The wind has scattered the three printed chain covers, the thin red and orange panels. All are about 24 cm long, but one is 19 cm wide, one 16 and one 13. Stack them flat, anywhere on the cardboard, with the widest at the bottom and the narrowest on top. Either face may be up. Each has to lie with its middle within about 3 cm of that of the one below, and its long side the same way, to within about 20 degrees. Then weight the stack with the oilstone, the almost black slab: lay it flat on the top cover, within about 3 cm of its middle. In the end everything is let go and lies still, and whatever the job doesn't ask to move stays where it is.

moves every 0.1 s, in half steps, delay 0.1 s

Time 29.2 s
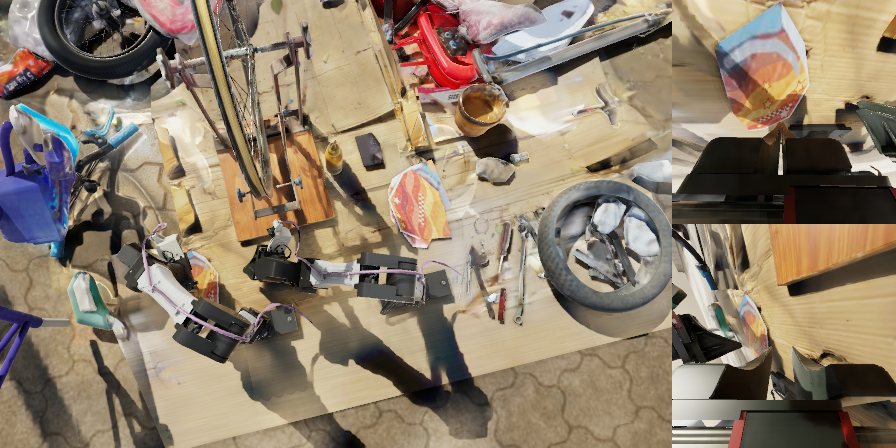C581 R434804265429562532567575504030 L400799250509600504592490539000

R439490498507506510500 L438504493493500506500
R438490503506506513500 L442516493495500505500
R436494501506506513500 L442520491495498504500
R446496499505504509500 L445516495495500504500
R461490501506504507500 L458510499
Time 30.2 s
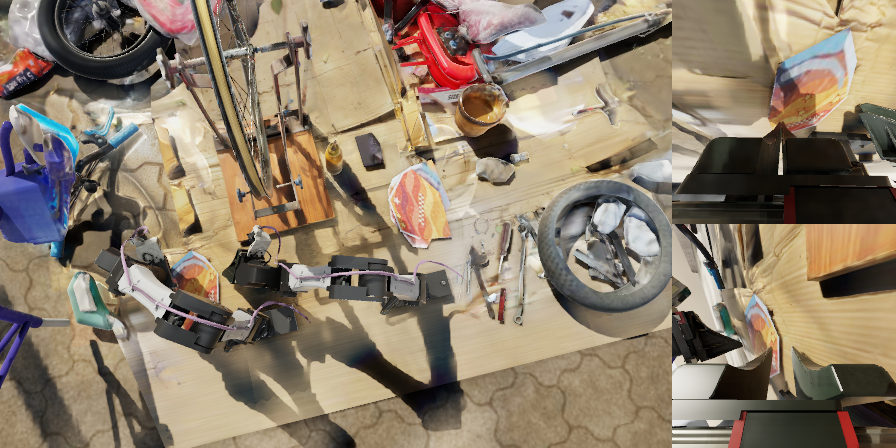C581 R420809263425557534562578505030 L385802248501600501592498539000

R472492504504504505500 L503536495496498493500
R471492502504504505500 L507536494495498491500
R478490502504504505500 L507528494495498491500
R480486502504504505500 L507522494495498491500
R482484503504504505500 L505520495496498493500
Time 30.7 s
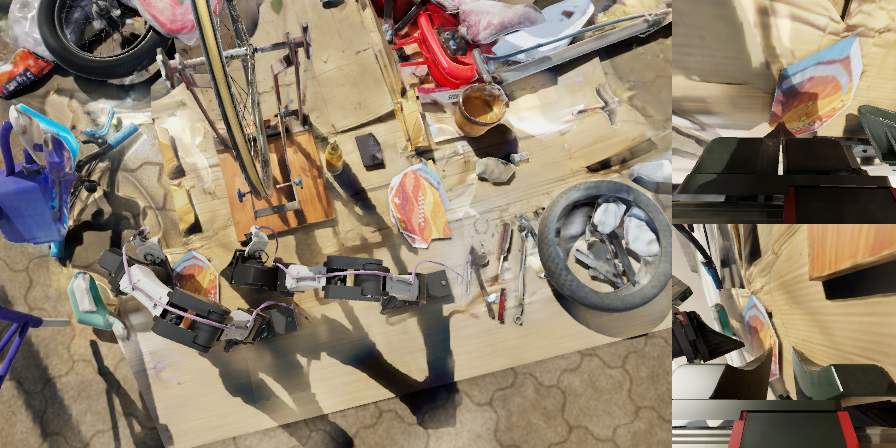C581 R418810263425557534562578505030 L385805248501600502592499539000

R482484503504504505500 L505520495496498493500
R484484502504504505500 L505518495496498493500
R484484502504504505500 L505518495496498493500
R484486502504504505500 L503518495496498493500
R484486502504504505500 L503518495496498493500
R484486502503504503500 L503518495496498493500
R484488502503504503500 L503518495496498493500
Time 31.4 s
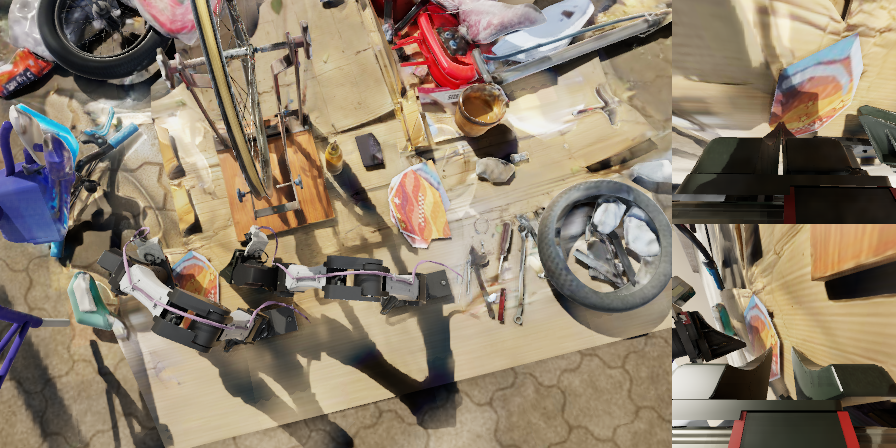C581 R417810263425556534561579505030 L385805248501600502592499539000

R484486502503504503500 L503518495496498493500
R486488502503504503500 L503514497496498495500
R486488502503504503500 L501506498
R486488502503504503500
R486488502503504503500
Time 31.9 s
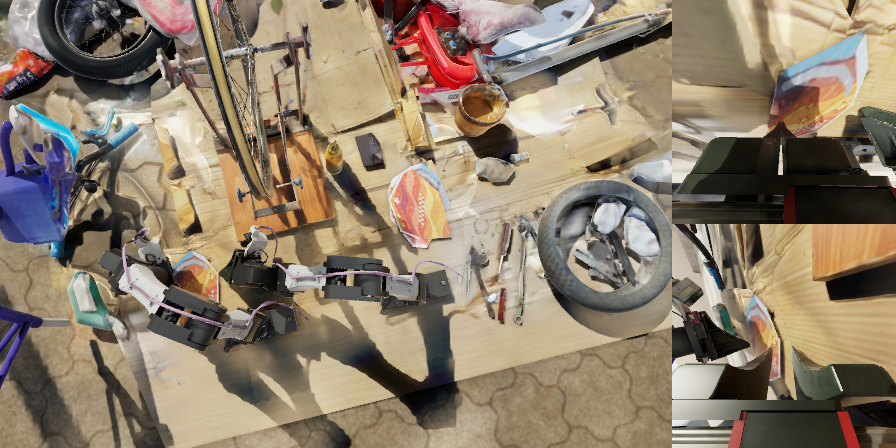C581 R417810263424556534561579505030 L385807247503600500592497540000

R486488502503504503500
R488490503505504503500
R494496502
hold
hold
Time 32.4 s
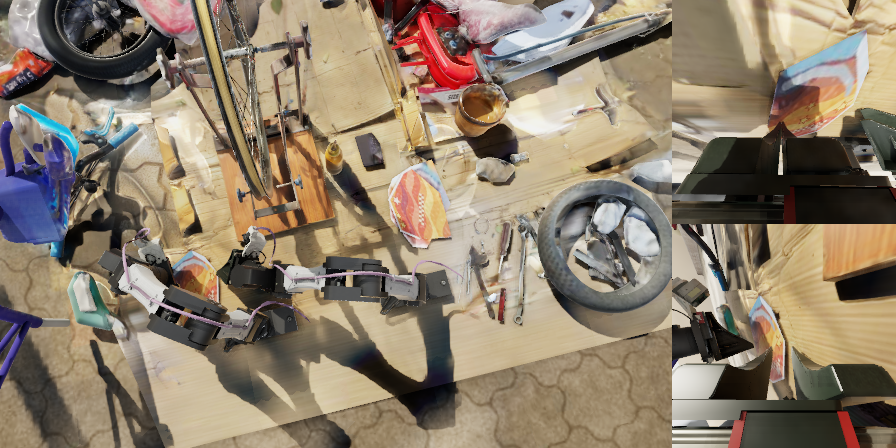C581 R415808263424555535560580505030 L385807247503600500592497540000

hold
hold
hold
hold
hold
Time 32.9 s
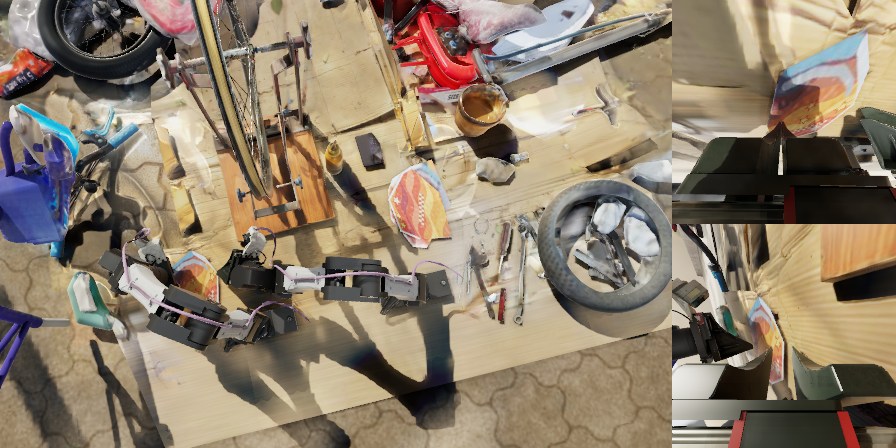C581 R416808263424555536560580505030 L385807247504600500592497540000

L499504498
L499508496499500502500
L500512494
L502512493499500502500
L503514495
L503516495
L503512497
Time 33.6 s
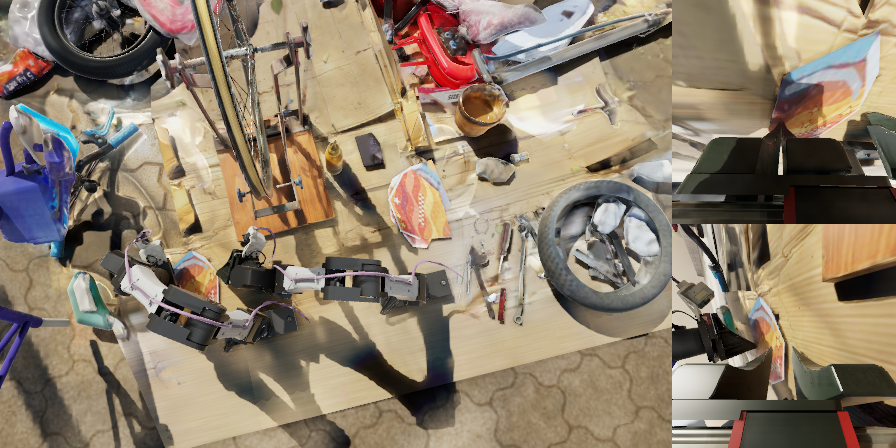C581 R415808263424554536560580506030 L385810246502600500592499540000

L503514497
L502516499
L504516499
L500500500
L500500500500500500500
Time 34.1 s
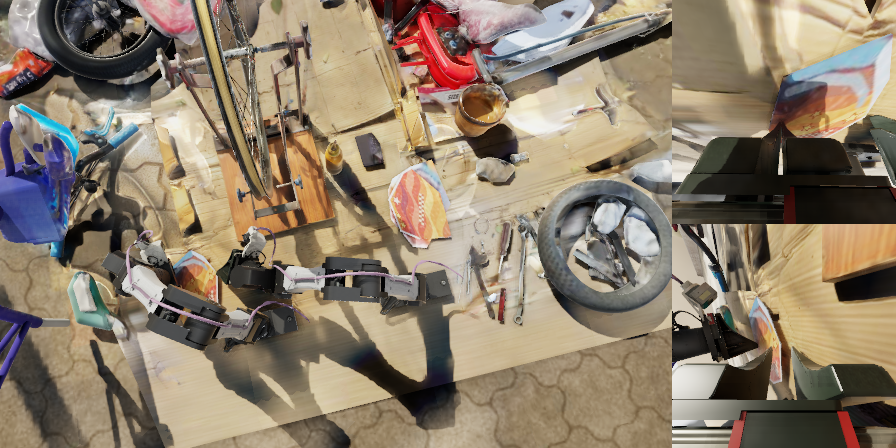C581 R415808263424554536560580506030 L385811246501600500592499540000

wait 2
L500504500
L500506500
L500506500
L500506500
L500506500
L500506500
L500506500
L500506500
L500506500
L500506500
R499504498 L500506500
R497508497 L500506500
R496512495 L500506500
R498514494 L500506500
R499514498 L500506500
R500516500 L500506500
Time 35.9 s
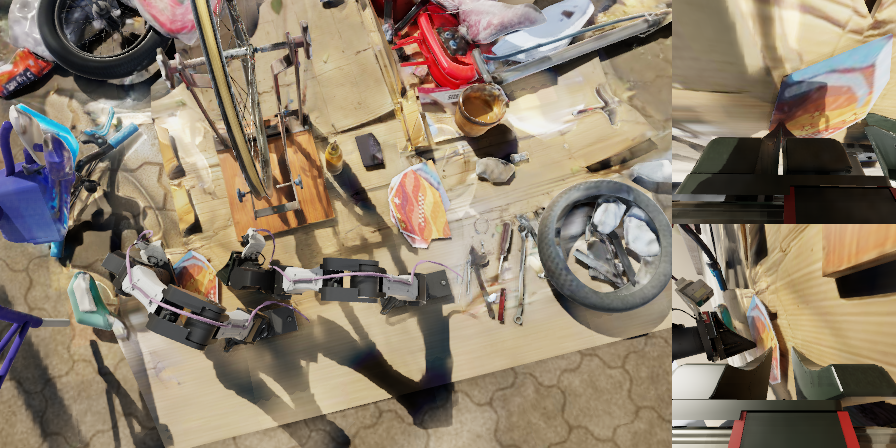C581 R415810262424554536560580506030 L385811246501600500592499540000

R502518501 L500506500
R504524501 L500506500
R506528500 L500506500
R509532502498502494500 L500506500
R500500500500500500500 L500500500
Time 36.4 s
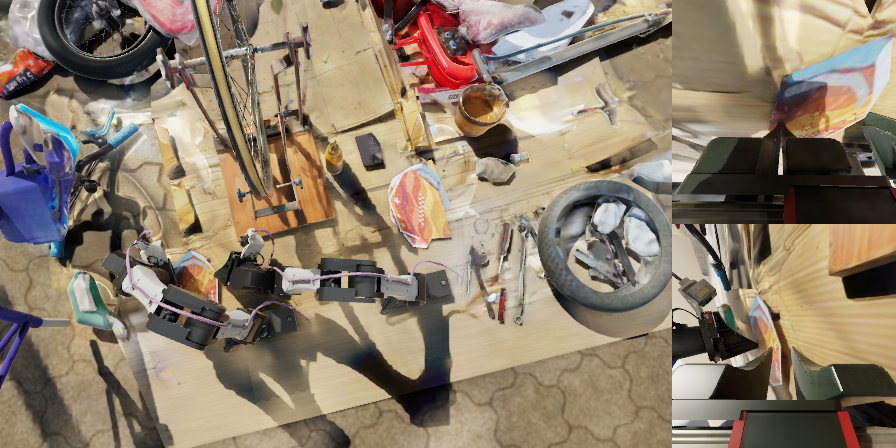C581 R413810262422552536557582506030 L385811246501600500592499540000

hold
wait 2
R479502498
R455502494
R438502493
R437506491
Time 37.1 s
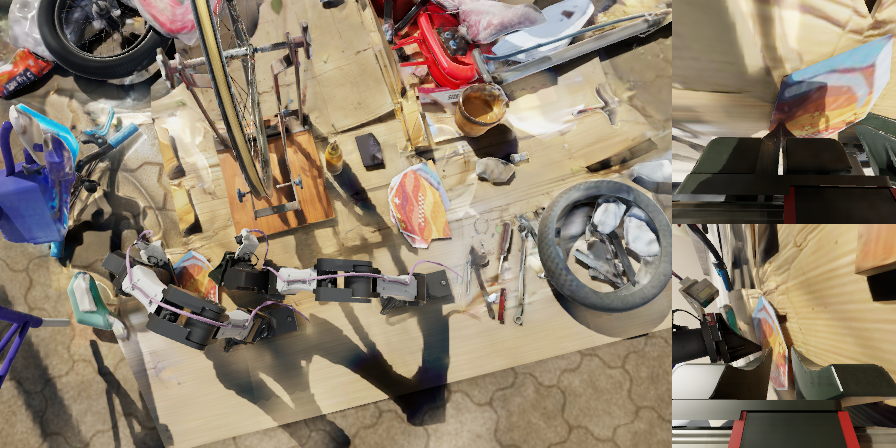C581 R409809262422551536557582506030 L385811246501600500592499540000

R458508491
R480512489 L504502501
R494514485496496499470 L507504504
R498514484496496499470 L509504504
R495506483494496502484 L510504506
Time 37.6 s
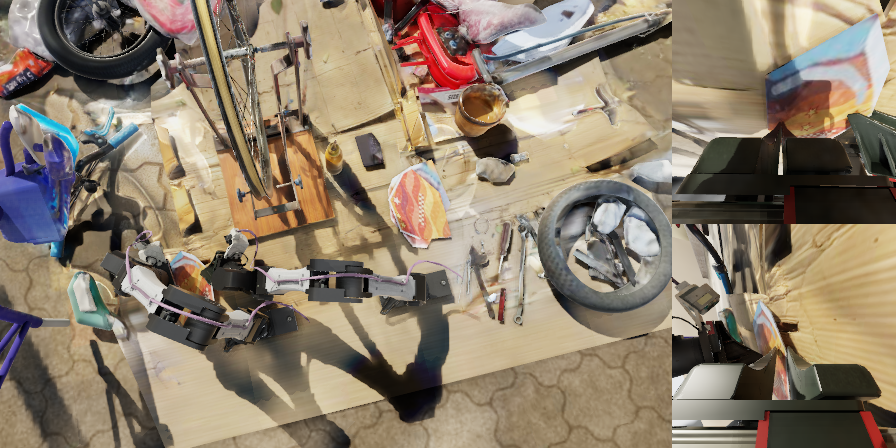C581 R402810263423551539558581507017 L383810245498600497591503540000

R495506483494496502484 L510506506505500495500
R495506483494496502484 L510506506505500495500
R498498484495496504490 L510484506505500495500
R500492484494496508490 L507462504505500495500
R504478484492496517490 L500434506505500496500
R518478489493496519486 L487414512507502502500
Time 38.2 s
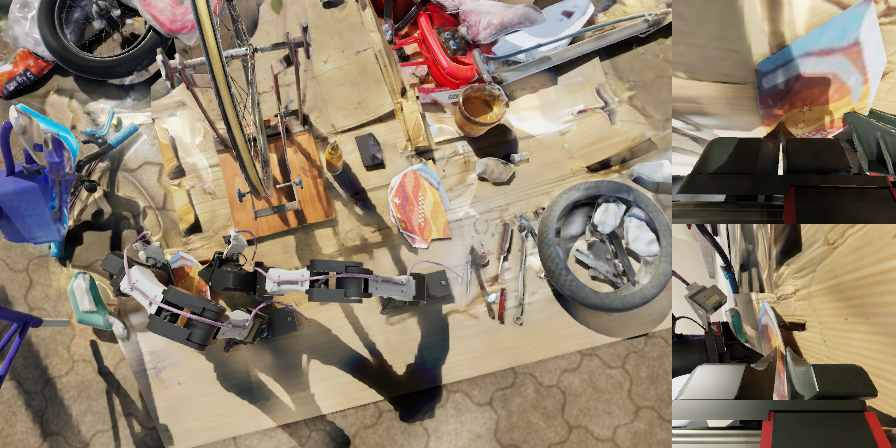C581 R400806262420546538552585507013 L385808244503600495591500541000

R531492491493496510490 L474416520511502509500
R538488494494496510493 L472406518512502513515
R539474497494496516495 L477396515511502509515
R537468498494496522500 L477398515511502511526
R531462500492498525500 L475406515512504513516
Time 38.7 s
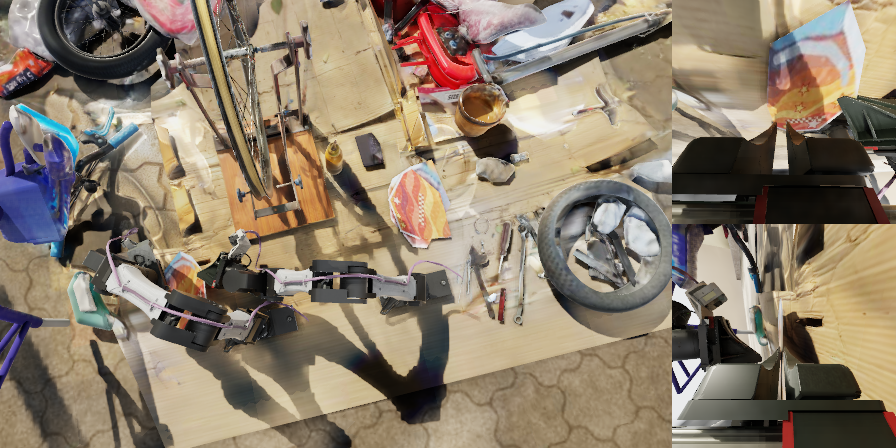C581 R402800261413533537537593506004 L384793244505600494591498542017

R521462500493498519500 L485436513511504511509
R513466503493498510500 L487458512511504509500
R511466501494498508497 L493472512508504508500
R509464502494498508497 L495472512508504508500
R509466502494498508497 L495474512508504508500
